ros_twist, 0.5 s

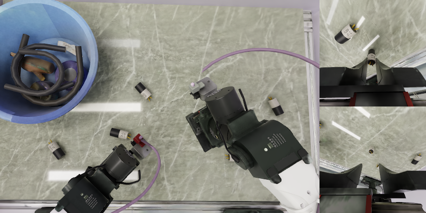R 298 -126 148, 19 14 -97, 52 -85 -2, 56. L 182 140 54, 18 -17 -97, -70 -72 0, 26. Camera 307 29 701, 10 -3 -99, 2 -100 3

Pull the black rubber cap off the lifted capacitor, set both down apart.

right_twist: {linear: {x: -0.052, y: 0.042, z: 0.019}, angular: {x: 0.28, y: -0.18, z: 0.17}}
right_gripper: {position: 0.056}
left_twist: {linear: {x: 0.004, y: -0.013, z: 0.076}, angular: {x: -0.11, y: 0.19, z: 0.04}}
left_gripper: {position: 0.000}
